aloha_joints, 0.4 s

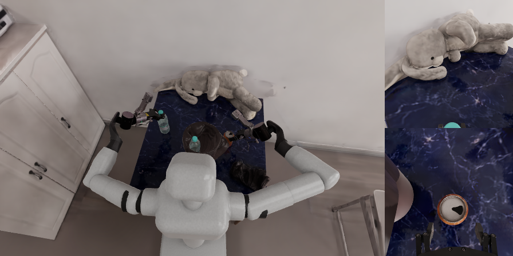R joints 115 68 -127 -106 87 39 9, 466 -229 155, 41 37 -83, 67 -74 0, 70. L joints -41 55 34 -90 -47 41 -30, 577 224 206, 63 -56 -54, -67 -74 0, 30. Camera -195 -17 1263, 54 3 -84, 5 -100 -1
[-0.718, 0.956, 0.594, -1.562, -0.828, 0.715, -0.521, 0.43, 1.999, 1.185, -2.224, -1.859, 1.523, 0.679, 0.151, 0.99]

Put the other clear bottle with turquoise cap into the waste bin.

[-0.745, 0.960, 0.586, -1.576, -0.835, 0.753, -0.526, 0.00, 1.999, 1.185, -2.224, -1.859, 1.523, 0.679, 0.151, 1.00]
